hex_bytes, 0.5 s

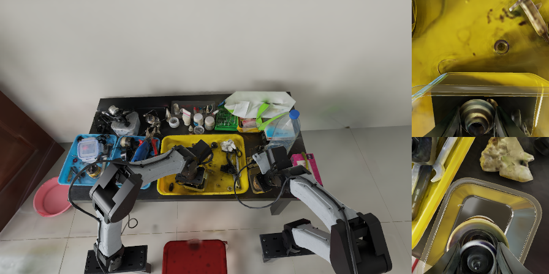R 197 862 366, -20 91 36, 87 -1 49, 30. L -78 899 378, 3 99 11, 98 -1 -20, 29. Camera 925, -2 84 55, 100 3 0

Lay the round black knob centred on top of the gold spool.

8088057FF7FF8017FCBF87FB7FF80380680A800C1B
